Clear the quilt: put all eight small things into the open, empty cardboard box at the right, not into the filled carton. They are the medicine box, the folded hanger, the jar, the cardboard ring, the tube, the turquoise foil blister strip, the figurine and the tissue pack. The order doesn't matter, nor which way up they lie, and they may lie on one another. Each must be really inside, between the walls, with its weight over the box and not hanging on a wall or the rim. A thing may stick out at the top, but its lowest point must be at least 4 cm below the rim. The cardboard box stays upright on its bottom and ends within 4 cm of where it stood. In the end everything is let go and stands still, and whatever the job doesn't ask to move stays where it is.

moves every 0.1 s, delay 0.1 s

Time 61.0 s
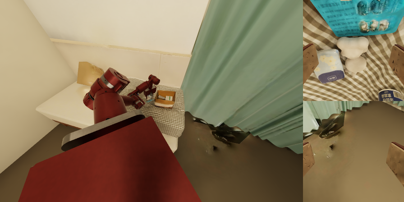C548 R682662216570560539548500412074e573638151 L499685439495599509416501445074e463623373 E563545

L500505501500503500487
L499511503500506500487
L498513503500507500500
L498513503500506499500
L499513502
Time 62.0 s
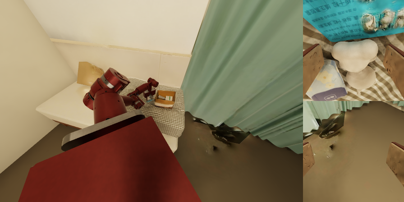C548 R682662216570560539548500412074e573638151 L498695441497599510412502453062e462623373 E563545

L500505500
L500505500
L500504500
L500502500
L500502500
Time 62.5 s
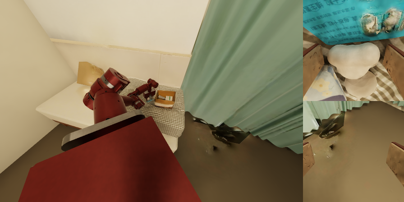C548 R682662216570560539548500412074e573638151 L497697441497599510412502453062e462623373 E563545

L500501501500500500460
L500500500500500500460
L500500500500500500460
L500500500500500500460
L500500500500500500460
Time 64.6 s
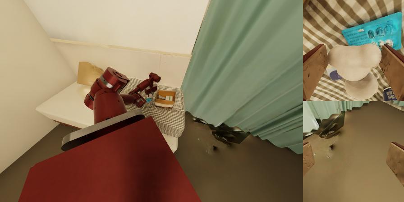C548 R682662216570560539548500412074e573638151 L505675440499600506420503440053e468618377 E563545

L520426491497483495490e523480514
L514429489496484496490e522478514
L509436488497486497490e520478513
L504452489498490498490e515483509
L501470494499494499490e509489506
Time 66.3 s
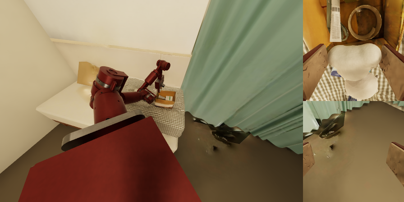C548 R682662216570560539548500412074e573638151 L531654426511599499465503406053e485614376 E563545

L528529479497489498490e509512483
L517518486498493498490e505508489
L506507494e502503496
L502501499
hold
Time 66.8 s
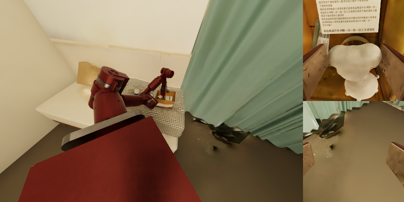C548 R682662216570560539548500412074e573638151 L539662419514599497476500403053e488618370 E563545

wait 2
L500507500
L500512500
L499514500
L500514500
L500513499
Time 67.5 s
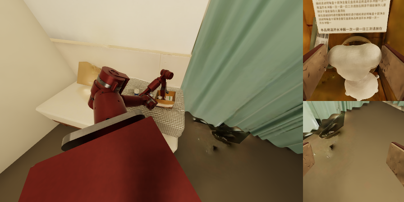C548 R682662216570560539548500412074e573638151 L539667420514599497477501403053e487619369 E563545

L500512499
L500510500
L500509500
L500509500
L500506500
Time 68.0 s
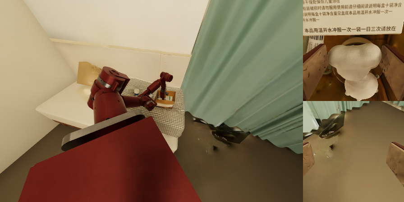C548 R682662216570560539548500412074e573638151 L539673420514599497477501403053e486621368 E563545

L500504500
L500505500
L500503500500501500514
L500501500500501500508
hold
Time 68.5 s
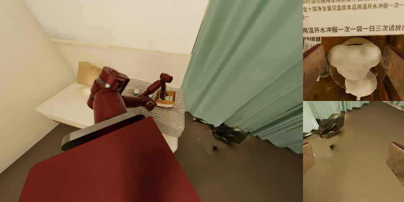C548 R682662216570560539548500412074e573638151 L539675420514599497476501403064e486621368 E563545

hold
hold
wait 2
L500494500
L500488500
L500489500
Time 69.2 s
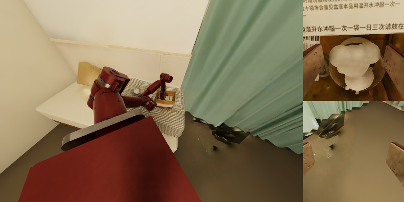C548 R682662216570560539548500412074e573638151 L539674419514599497476500403061e486621368 E563545

L500490500
L500489500
L500493500
L500498500
hold
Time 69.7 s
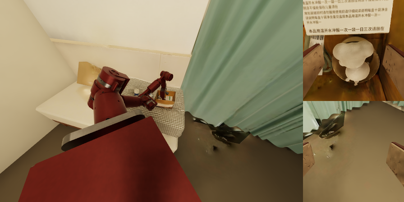C548 R682662216570560539548500412074e573638151 L539669419514599497475500403061e487620370 E563545

hold
L497489503499497498500e499497504
L489460510496491493500e495492513
L478432515493487487500e490485523
L468418516493487484500e486482527
L465426512495489485500e486484523
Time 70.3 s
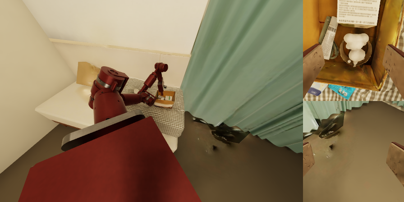C548 R682662216570560539548500412074e573638151 L530644424531595492491494401061e484616375 E563545

L474452507498493490500e490489515
L489481502499498496500e496495506
L498496500
hold
hold
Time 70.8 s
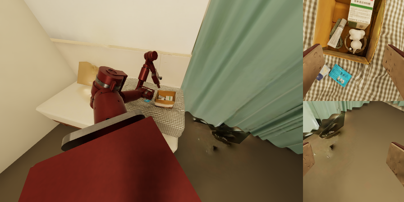C548 R682662216570560539548500412074e573638151 L524632426540591492497493400061e479613380 E563545

hold
L498506502499497501500e498502499
L492522505495489502500e492509495
L484542509491479503500e485517490
L473559511488471505500e478522486
L462571510487465507500e472525482
L454574508487464509500e470524481
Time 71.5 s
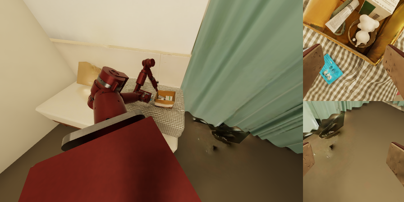C548 R682662216570560539548500412074e573638151 L513655431537593494541478411061e472620375 E563545

L448571505489465510500e470520482
L447564501491469509500e471517482
L454550499494476507500e477513485
L470530499496486505500e486507491
L489511499499495502500e495502498
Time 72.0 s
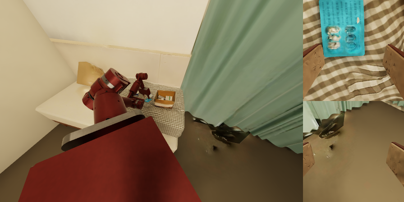C548 R682662216570560539548500412074e573638151 L489685431526596495581476447061e459629367 E563545

L498502500
hold
hold
hold
hold
L503504503499501501513
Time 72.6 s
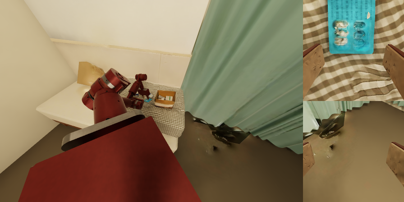C548 R682662216570560539548500412074e573638151 L489685432526596496581476447061e459629367 E563545

L506508506498501503513
L507509506498501503500
L507509507498501502500
L507510508498501502500
L507509508499501503500
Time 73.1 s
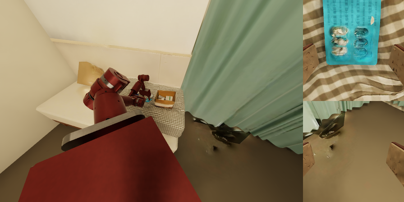C548 R682662216570560539548500412074e573638151 L492691434521597491582477447073e462626371 E563545

L507508508499501503500
L506507506
L504506503
L503507500
L502507499
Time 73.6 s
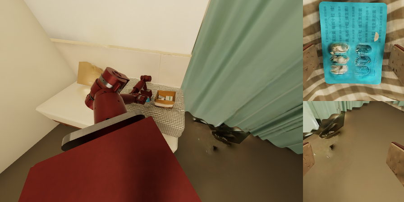C548 R682662216570560539548500412074e573638151 L494695437519598490582479446073e465623374 E563545

L501506499
L501504500
L501503500
L501503500
L501503499
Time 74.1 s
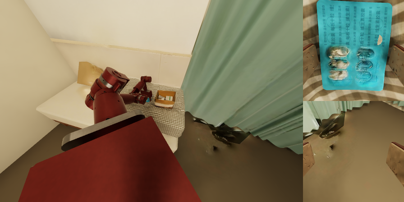C548 R682662216570560539548500412074e573638151 L494697437519598491582479446073e465622374 E563545

L501502500
L501502500
L501501499499500500460
L501501499499500501460
L502501498499500500460
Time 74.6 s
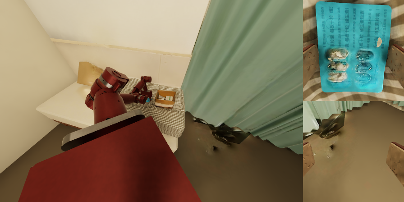C548 R682662216570560539548500412074e573638151 L495697438518598491582480446070e465622375 E563545

L501499499500500500460
L500500499500500500460
L499496497
L497492495
L498489496
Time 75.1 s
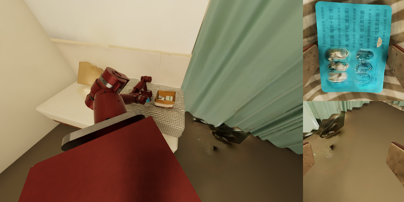C548 R682662216570560539548500412074e573638151 L494696437518598490582480446070e465623374 E563545

L499488497
L499487497
L499489498
L500494499
hold
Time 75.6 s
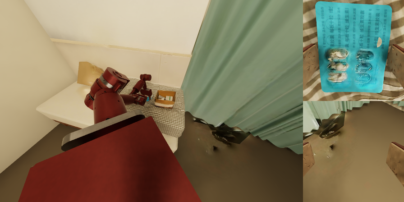C548 R682662216570560539548500412074e573638151 L493690435518598490582480446070e465624373 E563545

hold
hold
L505492501500499501490e504498502
L515471502500496502490e514493506
L526447504500491503490e525488509
L530432503501488504490e530483511
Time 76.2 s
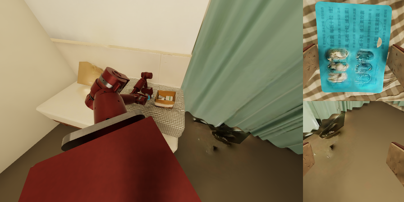C548 R682662216570560539548500412074e573638151 L498678436516598491586482453070e469621375 E563545

L528427500502487504490e531481511
L521437498502488503490e526483509
L511461498502492502490e517489505
L505484499501497501490e507496501
L502497499
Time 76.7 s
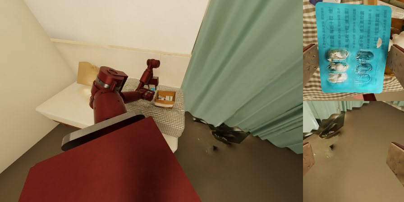C548 R682662216570560539548500412074e573638151 L508652436512599497594487468070e480614379 E563545

hold
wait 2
L507503501500498500490e504499500
L524511502499494501490e514496498
L542519502499490503490e525492496
L555522501501487504490e533488494
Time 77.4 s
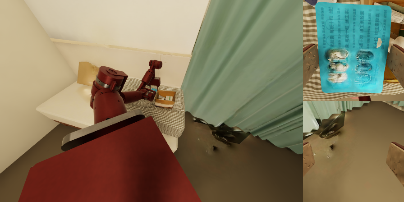C548 R682662216570560539548500412074e573638151 L516657436510599496597490478070e486612378 E563545

L556520500502488504490e533486493
L547516498502490504490e529486495
L529510497501494503490e518491496
L513503499e508496498
L503500500
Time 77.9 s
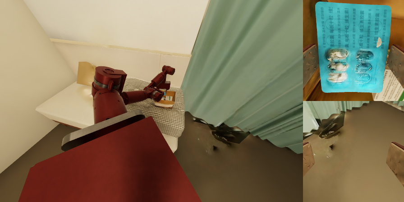C548 R682662216570560538548500412074e573638151 L536664435504600500600496493070e497608375 E563545

hold
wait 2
L500506500
L500510500
L500511500
L499510500
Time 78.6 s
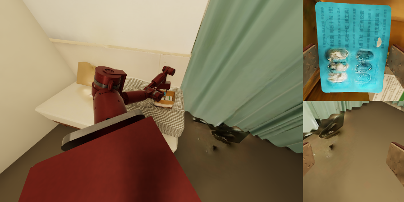C548 R682662216570560539548500412074e573638151 L537666436504600500600496493070e498608375 E563545

L500509500
L500508500
L500505500
L500504500
L500504500
